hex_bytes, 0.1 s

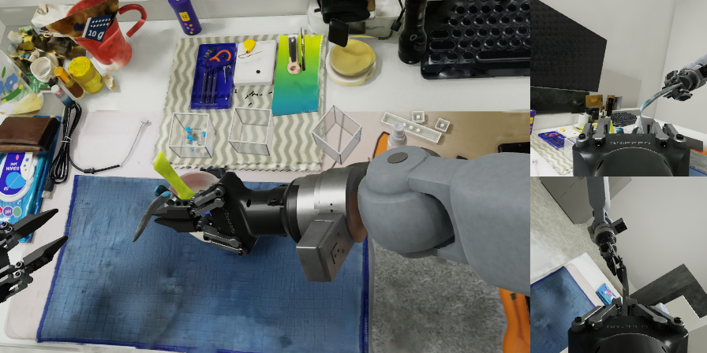R -230 618 220, -95 29 11, -16 -76 63, 7. L -390 668 234, 86 -8 51, 49 -18 -85, 47. Camera 855, -16 91 39, 99 17 0

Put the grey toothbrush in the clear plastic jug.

75A76582E800800800FFF80080080080080080088C
